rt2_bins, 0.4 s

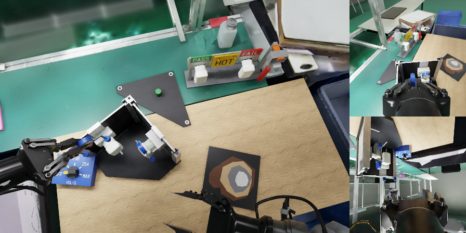R 314 111 268, 0 97 -26, -100 0 0, 59. L 403 327 281, 59 -45 -67, -63 -78 -3, 11. Camera 363 114 768, 28 7 -96, 23 -97 0

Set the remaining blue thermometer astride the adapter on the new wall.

0 128 128 128 128 128 128 82 126 104 73 132 134 139 243
